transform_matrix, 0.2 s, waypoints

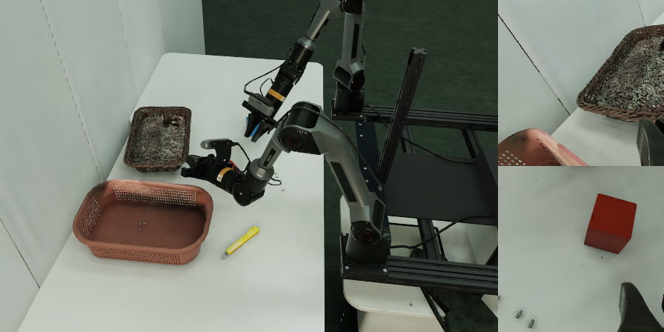R 299 -75 111, 47 49 -73, 79 -61 10, 22. L 449 99 157, 76 -62 -18, -63 -66 -41, 4. Camera 215 966 968, 6 -73 -69, -100 -9 1
right matrix: 0.397 0.788 0.471 0.299 0.625 -0.608 0.490 -0.075 0.672 0.100 -0.734 0.111; gripper: 0.022
left matrix: -0.135 -0.631 0.764 0.449 -0.431 -0.657 -0.619 0.099 0.892 -0.413 -0.184 0.157; gripper: 0.004

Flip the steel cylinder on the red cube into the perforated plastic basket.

right matrix: 0.462 0.772 0.436 0.281 0.672 -0.626 0.396 -0.080 0.579 0.110 -0.808 0.102; gripper: 0.023
left matrix: -0.223 -0.632 0.743 0.472 -0.464 -0.601 -0.651 0.120 0.857 -0.490 -0.159 0.172; gripper: 0.000
